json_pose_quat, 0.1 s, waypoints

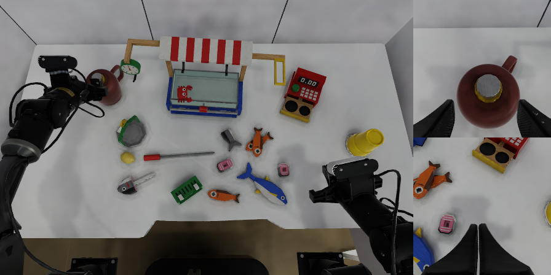R 240 -280 155, 67 8 -74, 20 -98 7, 0. L 484 305 141, 70 -1 -71, -1 -100 0, 56. Camera 127 2 757, 31 -1 -95, -2 -100 0
{"right": {"position": [0.240, -0.280, 0.155], "rotation": [0.003, -0.925, -0.109, -0.364], "gripper": 0.000}, "left": {"position": [0.484, 0.305, 0.141], "rotation": [0.003, 0.925, -0.005, 0.379], "gripper": 0.056}}

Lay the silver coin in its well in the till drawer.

{"right": {"position": [0.238, -0.281, 0.168], "rotation": [0.001, -0.918, -0.102, -0.383]}, "left": {"position": [0.488, 0.305, 0.142], "rotation": [0.004, 0.922, -0.007, 0.388], "gripper": 0.055}}
